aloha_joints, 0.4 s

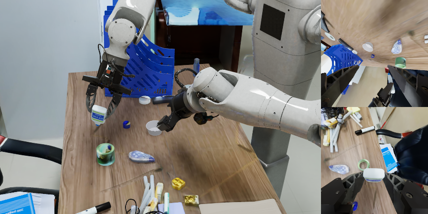R joints -155 51 136 -91 88 36 5, 556 -157 155, 44 18 -88, 77 -58 27, 44. L joints 24 -44 -8 -112 85 -42 -9, 381 -65 145, 18 -70 -69, 80 51 -31, 78. Camera 886 844 862, -40 -73 -55, -88 47 0
[0.415, -0.770, -0.133, -1.963, 1.488, -0.730, -0.165, 0.98, -2.704, 0.897, 2.376, -1.587, 1.543, 0.626, 0.095, 0.56]

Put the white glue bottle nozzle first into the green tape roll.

[0.362, -0.713, -0.063, -1.950, 1.614, -0.675, 0.109, 1.00, -2.801, 0.814, 2.472, -1.640, 1.746, 0.501, -0.100, 0.43]
